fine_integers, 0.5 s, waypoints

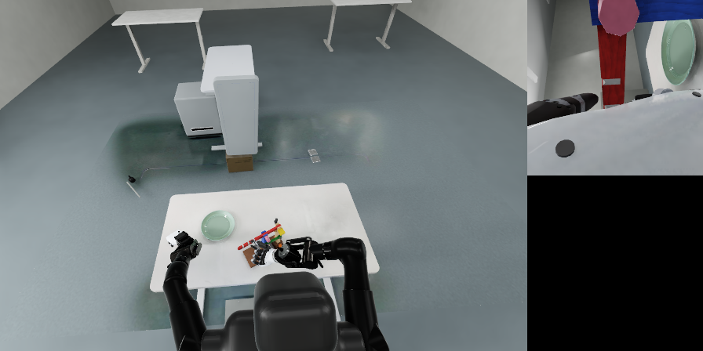R 410 88 207, 76 64 -6, -8 0 -100, 35, tips -27 115 186, -32 172 207, -38 125 157, -59 130 148, -79 136 140. L 518 471 49, 13 -12 -98, 67 74 0, 55, tips 9 104 197, 10 192 202, 23 127 151, 45 133 146, 66 138 140. Camera -45 34 1238, 65 -2 -76, -5 -100 -2
41048,8775,20720,-14976,7432,-6255,3450,-2669,11471,18649,-3184,17227,20684,-3822,12479,15704,-5861,13026,14820,-7893,13644,14035,51811,47134,4934,10768,27736,-929,5515,895,10373,19657,979,19160,20189,2292,12720,15079,4460,13295,14558,6595,13762,14018

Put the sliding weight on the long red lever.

40424,8197,20911,-14961,7413,-6278,3977,-2665,11507,18632,-3189,17168,20679,-3822,12479,15704,-5860,13026,14820,-7889,13641,14026,51833,47133,4959,10779,27731,-914,5253,895,10365,19656,978,19167,20187,2292,12720,15079,4460,13295,14558,6595,13762,14018
